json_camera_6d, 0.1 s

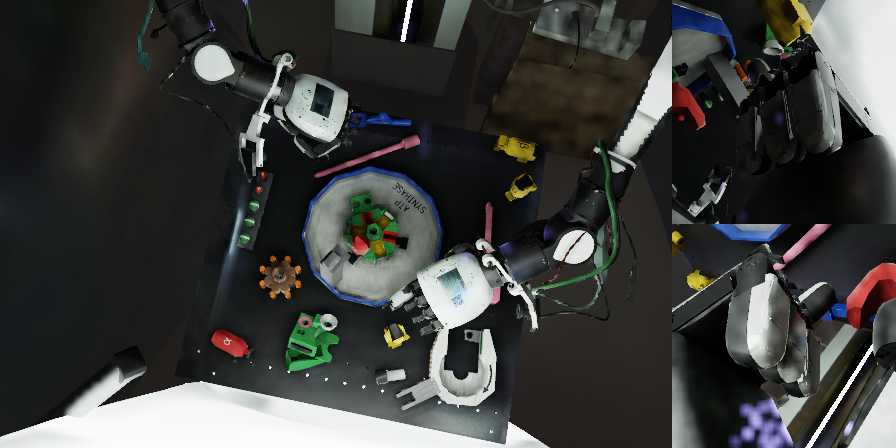R -36 -150 1199, 6 9 99, -95 -29 8, 30, tips 19 99 73, 20 44 78, 16 74 8, 35 72 0, 52 73 -14. L 135 95 1129, -50 -22 84, -76 57 -30, 89, tips 30 -127 71, 26 -12 75, 21 -72 11, 36 -69 -3, 50 -67 -14. Camera 1182, 0 -25 -97
{"right": {"position": [-0.036, -0.150, 1.199], "rotation": [-0.293, 0.954, -0.065, -0.954, -0.287, 0.083], "gripper": 0.030, "thumb": [0.019, 0.099, 0.073], "index": [0.020, 0.044, 0.078], "middle": [0.016, 0.074, 0.008], "ring": [0.035, 0.072, 0.000], "little": [0.052, 0.073, -0.014]}, "left": {"position": [0.135, 0.095, 1.129], "rotation": [0.417, 0.790, 0.449, -0.762, 0.573, -0.302], "gripper": 0.089, "thumb": [0.030, -0.127, 0.071], "index": [0.026, -0.012, 0.075], "middle": [0.021, -0.072, 0.011], "ring": [0.036, -0.069, -0.003], "little": [0.050, -0.067, -0.014]}}

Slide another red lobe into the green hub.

{"right": {"position": [-0.036, -0.150, 1.206], "rotation": [-0.295, 0.953, -0.061, -0.954, -0.290, 0.079], "gripper": 0.027, "thumb": [0.019, 0.099, 0.073], "index": [0.020, 0.044, 0.078], "middle": [0.016, 0.074, 0.008], "ring": [0.035, 0.072, 0.000], "little": [0.052, 0.073, -0.014]}, "left": {"position": [0.135, 0.095, 1.128], "rotation": [0.416, 0.790, 0.450, -0.762, 0.573, -0.303], "gripper": 0.095, "thumb": [0.030, -0.127, 0.071], "index": [0.027, -0.013, 0.075], "middle": [0.021, -0.072, 0.011], "ring": [0.036, -0.069, -0.003], "little": [0.050, -0.067, -0.014]}}
